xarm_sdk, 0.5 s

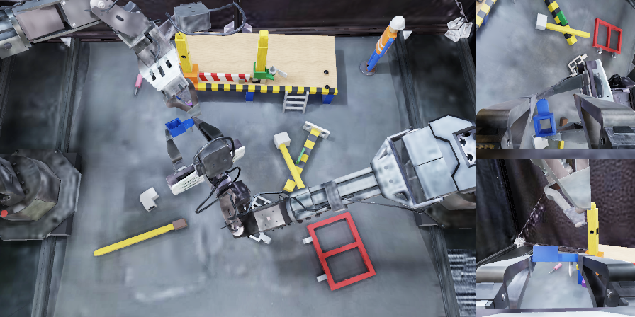R 86 117 178, 86 51 0, 51 -85 -13, 49. L 109 92 231, -26 -50 -83, -81 -36 47, 41. Camera -177 20 787, 31 -1 -95, -3 -100 0
right.set_servo_cartesian([86.3, 117.5, 177.8, -89.1, -82.7, -60.1])
right.set_gripper_position(671)
left.set_servo_cartesian([109.4, 92.1, 230.7, 150.5, -17.9, -55.9])
left.set_gripper_position(565)

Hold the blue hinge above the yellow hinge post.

right.set_servo_cartesian([95.4, 79.8, 192.4, -68.8, -81.2, -88.4])
right.set_gripper_position(77)
left.set_gripper_position(579)
